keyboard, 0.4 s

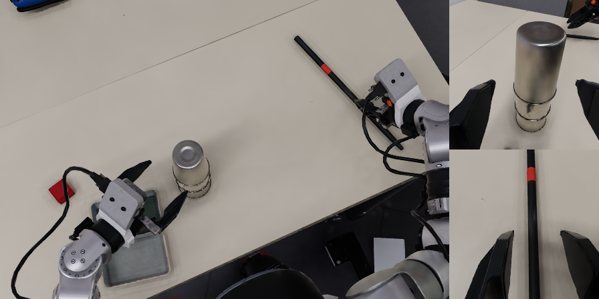R 258 888 370, -48 67 57, 78 2 63, 40. L -93 782 187, 61 30 74, 78 -3 -63, 69. Camera 939, 0 96 29, 100 0 0

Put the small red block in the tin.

R> x1 L> a61 f32 s6 k14 q22 j1 x9
